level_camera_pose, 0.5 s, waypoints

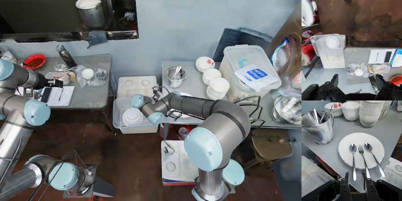R 70 952 572, 51 79 35, 57 -1 -82, 32. L -498 630 504, -3 88 48, -100 -3 -2, 88. Camera 1054, -1 84 55, 100 2 0
R517738393551579535557499418032 L375658376497588548400497498088

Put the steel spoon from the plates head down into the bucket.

R523753396550579537560499420033
